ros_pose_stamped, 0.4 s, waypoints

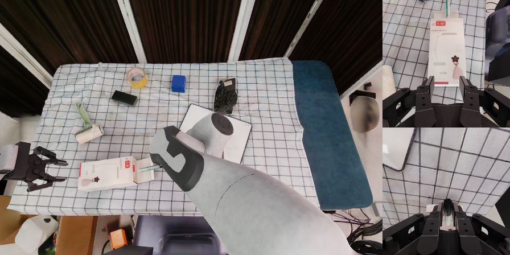R 401 93 101, -12 48 -87, -97 -23 1, 15. L 327 437 172, 11 -49 -87, -98 -22 0, 40. Camera 222 -7 857, 39 4 -92, 8 -100 -1
right_pose: {position: {x: 0.4009, y: 0.0930, z: 0.1010}, orientation: {x: -0.759, y: 0.599, z: 0.203, w: 0.156}}
right_gripper: {position: 0.0146}
left_pose: {position: {x: 0.3272, y: 0.4375, z: 0.1716}, orientation: {x: 0.754, y: -0.604, z: 0.203, w: 0.162}}
left_gripper: {position: 0.0399}

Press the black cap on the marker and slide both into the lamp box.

right_pose: {position: {x: 0.3770, y: 0.2017, z: 0.0610}, orientation: {x: -0.746, y: 0.592, z: 0.241, w: 0.188}}
right_gripper: {position: 0.0003}
left_pose: {position: {x: 0.3271, y: 0.4372, z: 0.1718}, orientation: {x: 0.754, y: -0.604, z: 0.203, w: 0.161}}
